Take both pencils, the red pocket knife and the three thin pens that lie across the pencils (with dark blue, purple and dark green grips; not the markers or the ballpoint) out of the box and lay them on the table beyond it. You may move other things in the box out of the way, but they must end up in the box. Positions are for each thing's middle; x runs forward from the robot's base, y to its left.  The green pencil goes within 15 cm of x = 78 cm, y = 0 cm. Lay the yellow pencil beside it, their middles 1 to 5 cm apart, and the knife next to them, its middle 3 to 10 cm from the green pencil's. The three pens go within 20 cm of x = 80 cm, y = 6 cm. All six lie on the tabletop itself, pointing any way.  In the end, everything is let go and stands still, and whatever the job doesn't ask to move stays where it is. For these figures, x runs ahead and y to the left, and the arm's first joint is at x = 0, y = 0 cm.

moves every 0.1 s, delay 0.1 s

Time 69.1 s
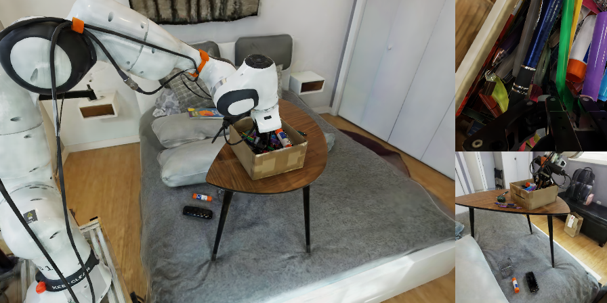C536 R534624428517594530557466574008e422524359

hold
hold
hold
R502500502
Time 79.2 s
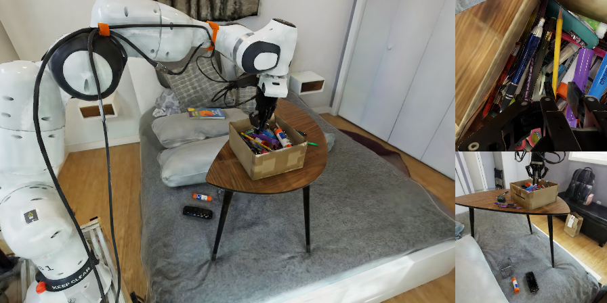C536 R528611434489599509565500576016e431531368

R504499503
R503499501
R503499501
R503499500
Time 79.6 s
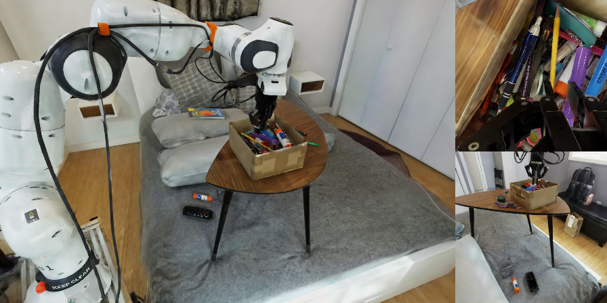C536 R528611435491599507565500576016e431531369

R503499501
R503499501
R502500501
hold
R501502500
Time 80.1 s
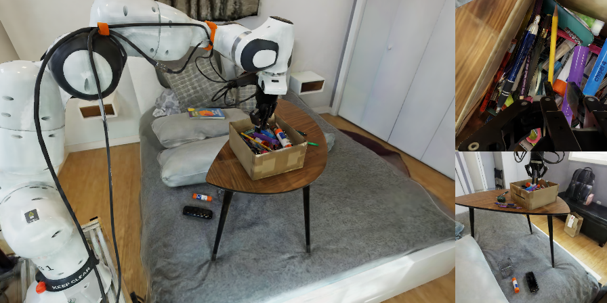C536 R528610435492599508565500576016e431532369

R501502500
R501502500
hold
hold
hold
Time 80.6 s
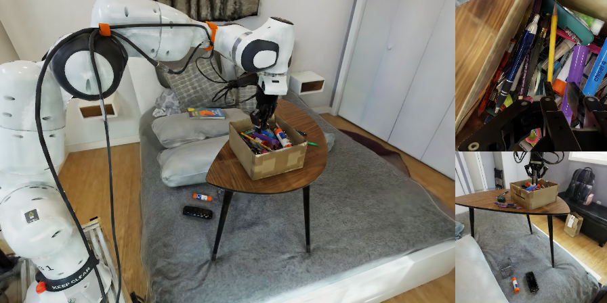C536 R529611435492599507565500576016e431532369

hold
hold
hold
hold
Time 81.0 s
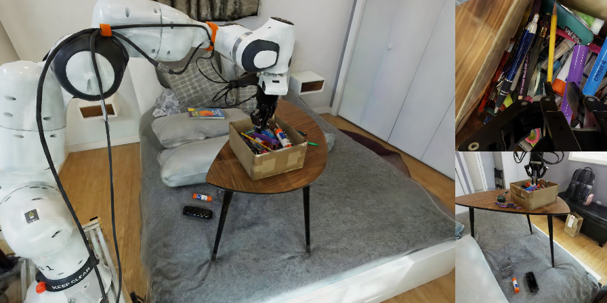C536 R529611435491599507565500576016e431532369

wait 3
R497510501
R496518502
R496519502
R496521503
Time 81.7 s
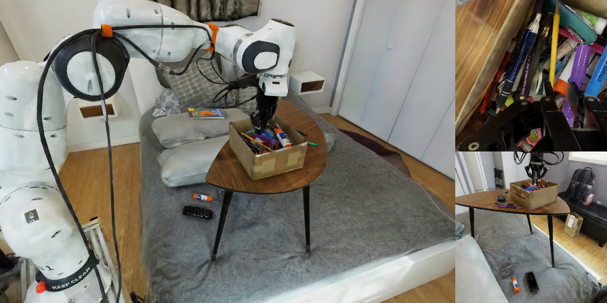C536 R528613434490599506565502576016e432532369

R496520504
R496519505
R496517505
R496515504502500498500
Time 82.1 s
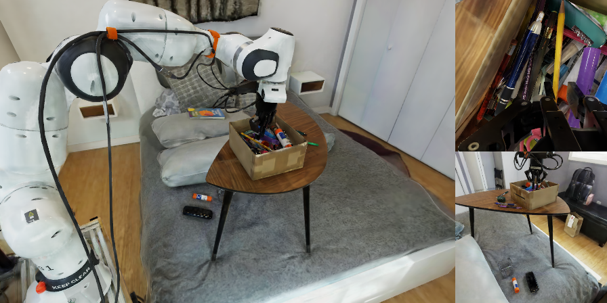C536 R528618434490599506565502576016e432533370

R496513504502500498500
R496513504502500498500
R496513505
R496512505
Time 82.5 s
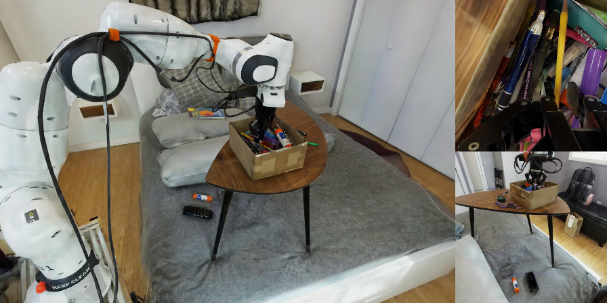C536 R528621435490599506565502576016e432533370

R497509505
R497506504
R497504504
R497503504502500498500
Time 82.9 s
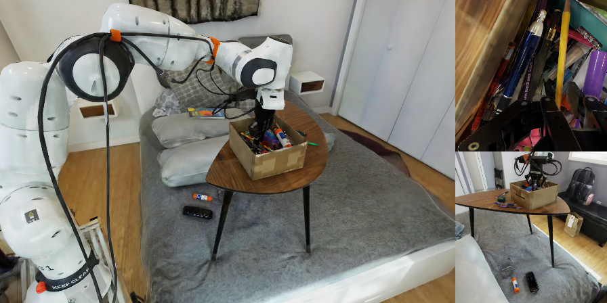C536 R527623435490599506565502576016e432533371

R497503504
R496502503
R496500502
R496498500
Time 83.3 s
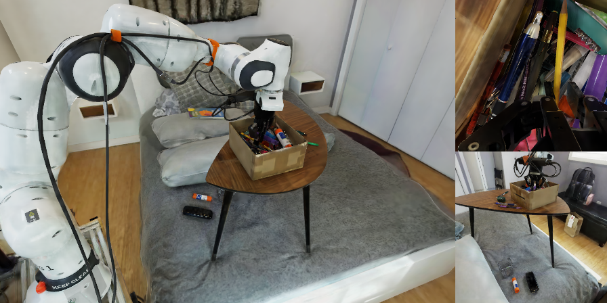C536 R527624436491599507565501576016e432533371

R497497499
R498497498
R499498499
hold
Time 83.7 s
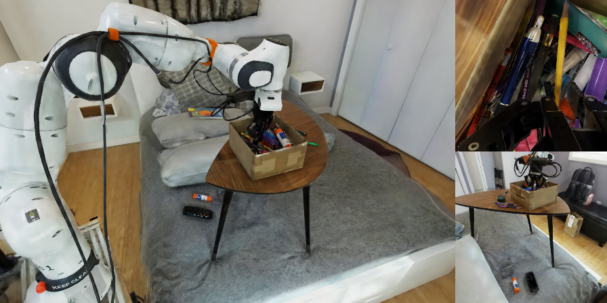C536 R527624436492599508565499576016e431532370

hold
hold
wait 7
R500501499500500501483
R500501499500500501483
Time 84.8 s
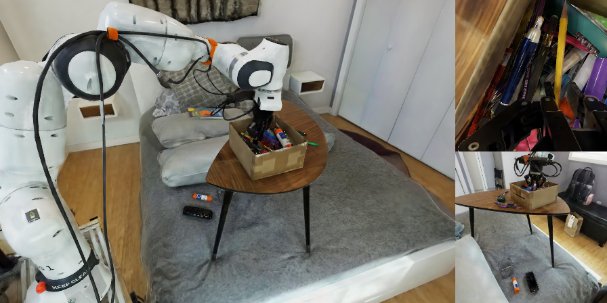C536 R527624436492599508565500576013e431532370

R500500499500500501486
R500499501500499500493
R500499501500499500494
R500499501500499500493
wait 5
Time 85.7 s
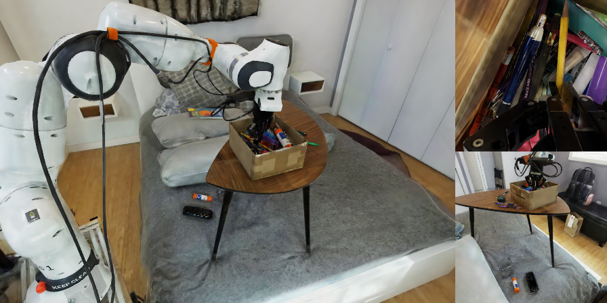C536 R527624435491599507565500576006e431532370

hold
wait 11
R502497500
R501493500
R500490499500502500494
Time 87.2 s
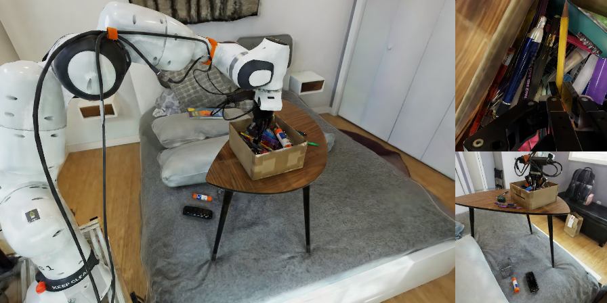C536 R526623436491599507565500576006e431532370

R498488497500505500494
R499482494499507499494
R499477492498508498494
R507464491495506494494
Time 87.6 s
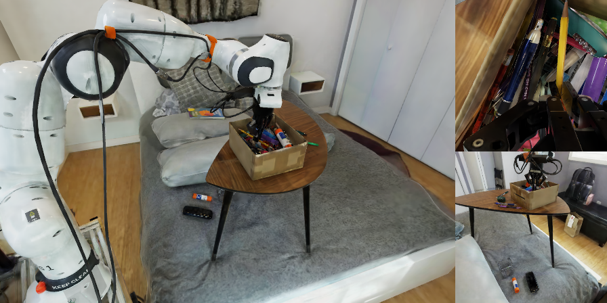C536 R526619436492599508567500574006e430532369

R514454491492505491494
R525456499494502491494
R532463506497500491494
R536474509499499492494
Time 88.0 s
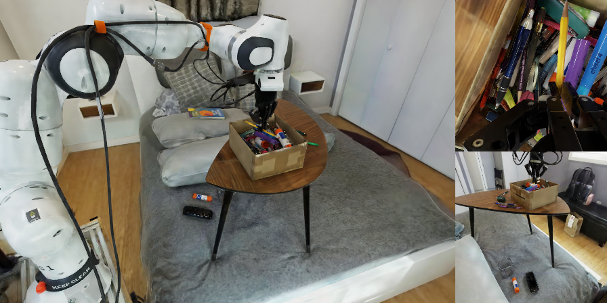C536 R531606435500600505568496573006e430531369

R543486513502498493494
R548494516504496493494
R553497518506494494494
R544499517506494495494
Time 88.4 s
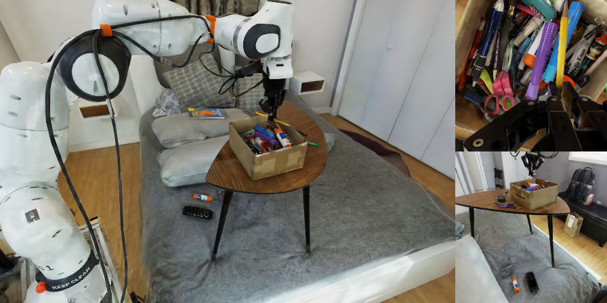C536 R542600439506599508565490575006e434535371

R546501520508494494494
R547502524509493494494
R550502528511492493494
R543503523510493494494
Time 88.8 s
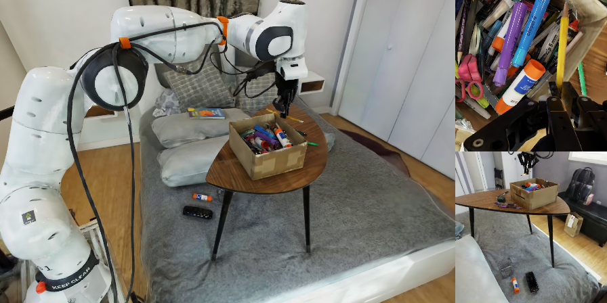C536 R553600443510598516560481578006e441541373

R544507524510493493494
R546510526511493492494
R549512529513492491494
R549518530513491490494
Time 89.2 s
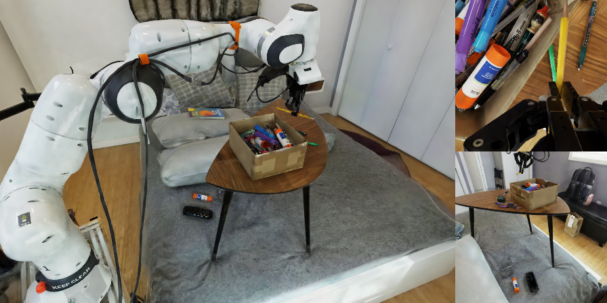C536 R564601449515595526553470579006e448549375

R548523529513491489494
R542523526512492490494
R535529526510493491494
R530533525509493492494
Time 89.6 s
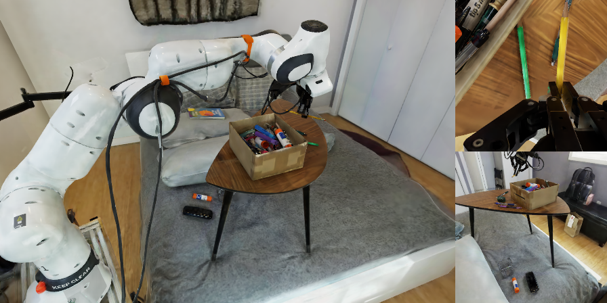C536 R575608456520590538544457579006e455558376

R523529521507494493494
R515534519505495495494
R509537517503496496494
R506532515502497497494
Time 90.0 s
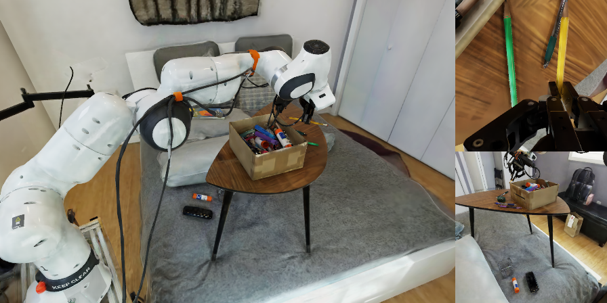C536 R579618461521588543537452580006e458565377

R501530512501498499494
R497527509500499500494
R495524508499500500494
R495522507
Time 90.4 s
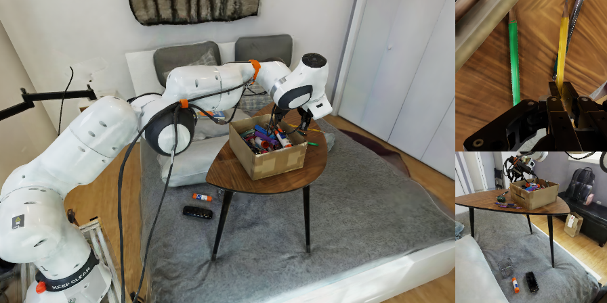C536 R578626463519588543537453580006e459568378

R495519505499500500494
R497518503
R499516501
R500516501
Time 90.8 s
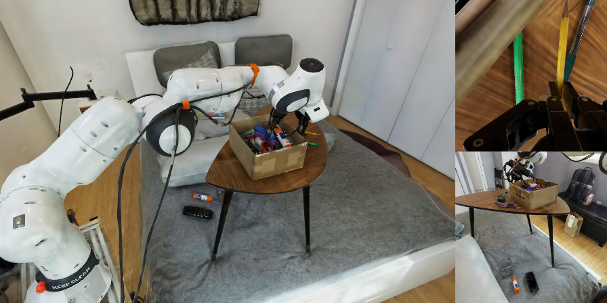C536 R577630464518589542537454581006e459569379

R500516501
R500516502
R500515502
R500511502
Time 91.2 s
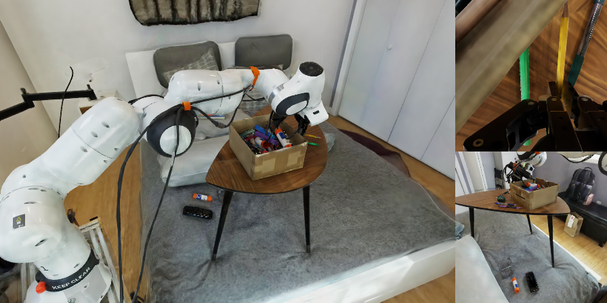C536 R577633464518589541537455581006e459570379

R500509502
R500506503
R500506503
R500506503
R500506503
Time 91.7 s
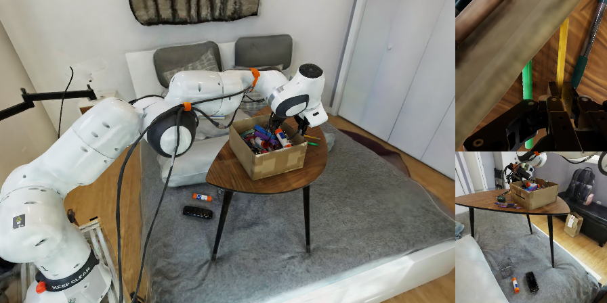C536 R577634464519589542537455581006e459570379

R499505502
R499504501
hold
hold
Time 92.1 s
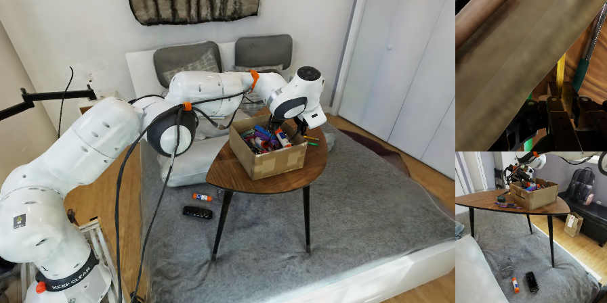C536 R577636465519589542537454581006e459570379

R500498498
R500498498
R500498498
R499498498
R499498499
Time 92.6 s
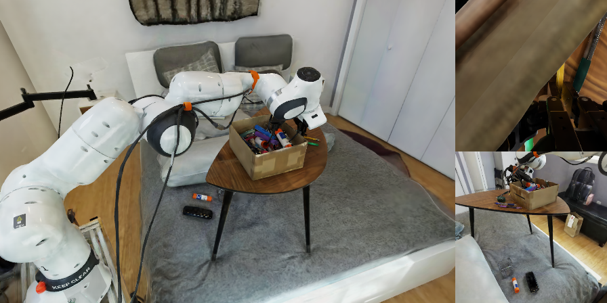C536 R577636464520589542537454581006e459570379

R499498499
R498499500
hold
R498500500
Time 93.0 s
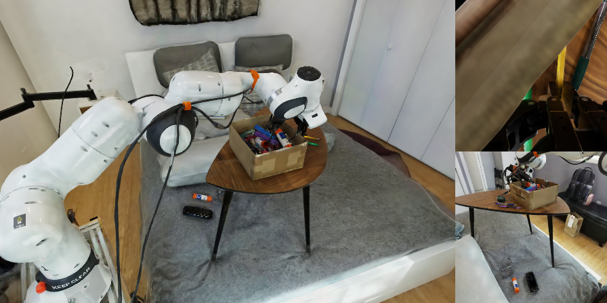C536 R577635465520589542537453581006e459570379

hold
hold
hold
R499500499500500500514
R499500499500500500508
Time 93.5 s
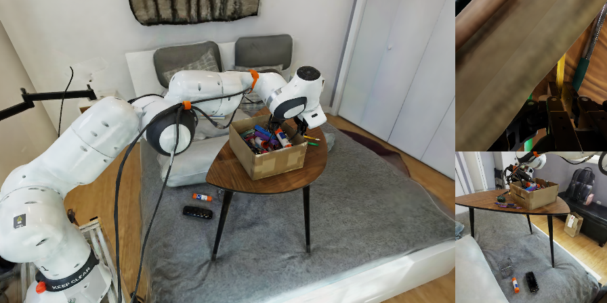C536 R577635464520589542537454581006e458569379

R500500500500500500508
hold
hold
hold
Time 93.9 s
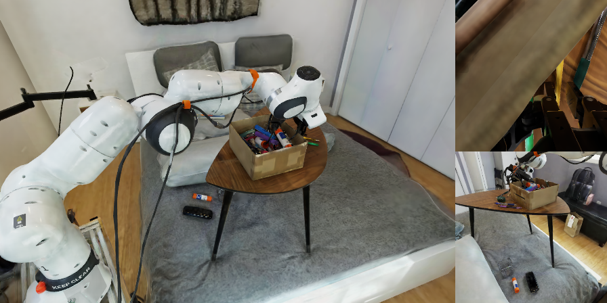C536 R577635464520589542537454581014e458569379

hold
hold
hold
hold
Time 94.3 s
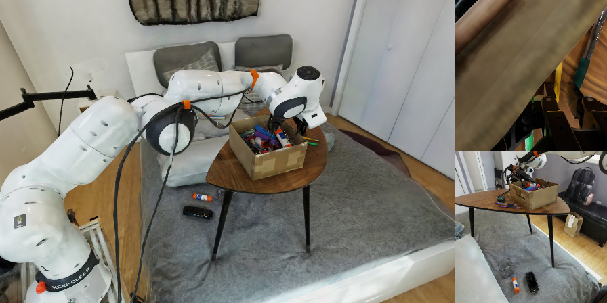C536 R577635464520589542537454581014e458569379

R501491500
R501482500
R499466499499497500500
R496454497498495500500
R490444493497491499500
R485440489496489499500
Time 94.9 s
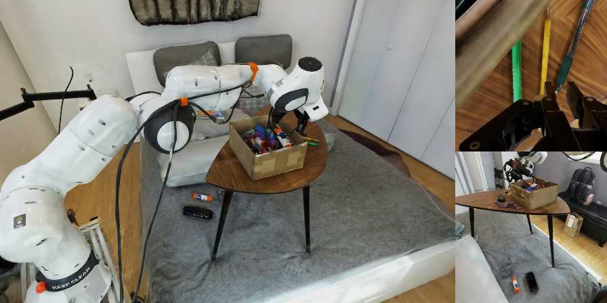C536 R576624465519588543533453582014e457565378

R475443483495487498500
R467446478495486498500
R455456473495485497500
R443465469494485497500
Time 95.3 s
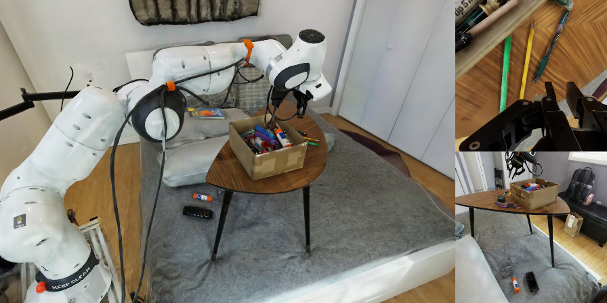C536 R570606462517589543520454587014e452554375

R429478466494484497500
R420487466494484497500
R413502465495485496500
R409518463494486497500
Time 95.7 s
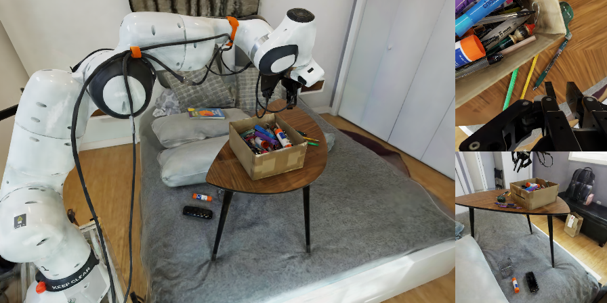C536 R553594456514589544504455589014e438537368

R411536464494488498500
R414548466494489498500
R432549476495491497500
R449540487497492496500
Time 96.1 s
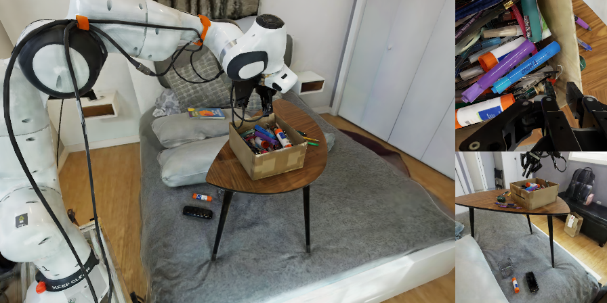C536 R530605448509591541493460591014e424525360

R470522494499495496500
R486508499500497496500
R497497502501499497500
R502492504501499497500
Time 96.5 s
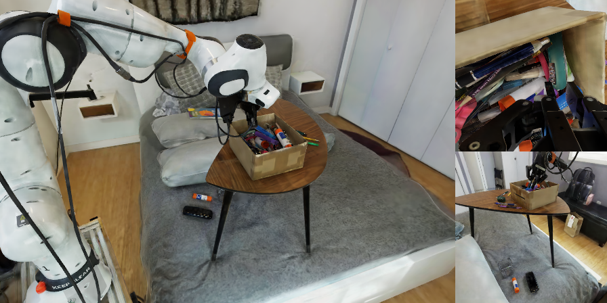C536 R521612445508592539489462592014e418522357

R503492505501499497500
R504492506501499497500
R503494505
R503496504
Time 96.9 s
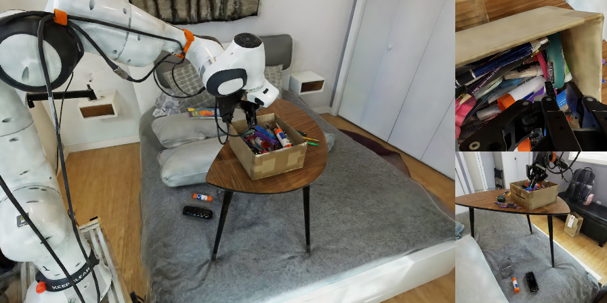C536 R521611446510591540488461591014e417522357

R503498502
R503500500
R503500499
R503500499
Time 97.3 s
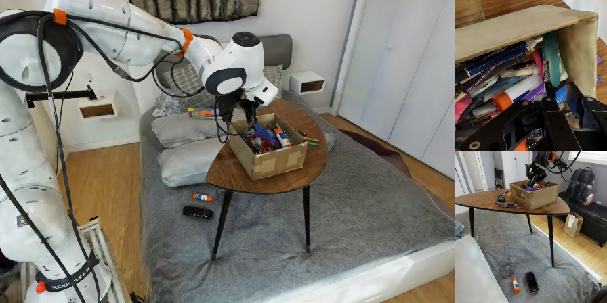C536 R521610447510591540487461591014e417522357

R502500499
hold
hold
hold
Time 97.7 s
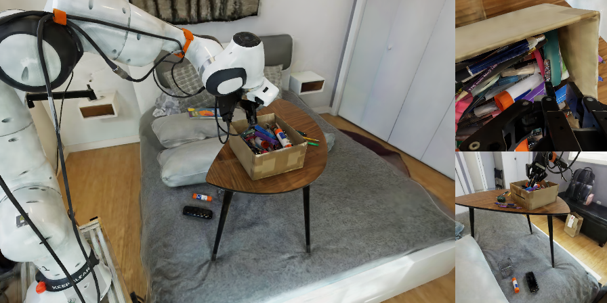C536 R522610446510591540487461591014e417522357

R502510505500500500519
R502519509500499500519
R503520509500499500517
R503524510500500500508
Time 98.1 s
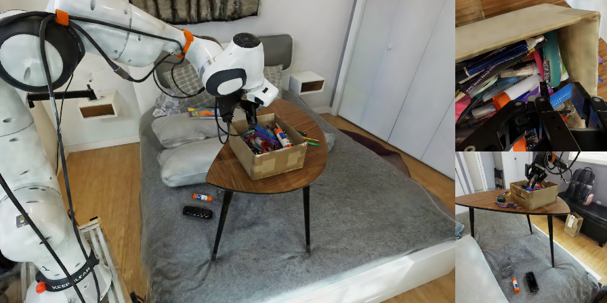C536 R522612447510591540487461591033e418522357

R504523510
R503521510
R502519509
R502516509
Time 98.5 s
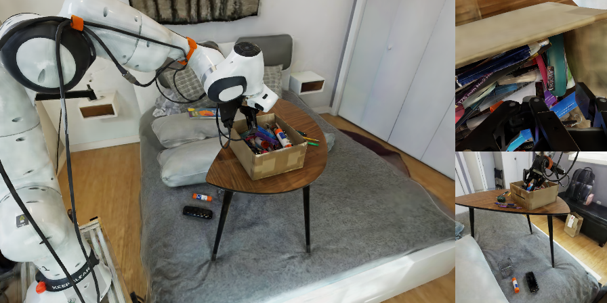C536 R522618449510591540487462591034e420523359

R502514508
R501512508
R501512509
R501512509
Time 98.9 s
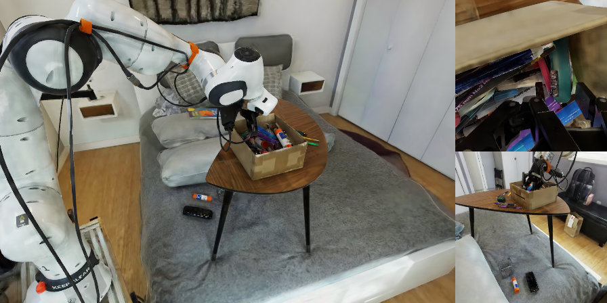C536 R523621450511591539487462592034e422524361

R501509508
R501507507
R501505506
R501503506
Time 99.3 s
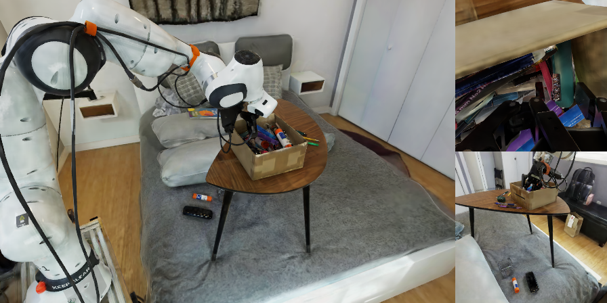C536 R523623451511591539487462592034e423525361

R501503506
R500503506
R500502504
R501501502
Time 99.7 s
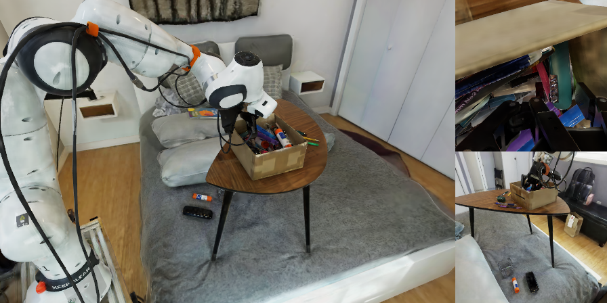C536 R523623452510591540487461591034e423525362

hold
R502500499
hold
hold
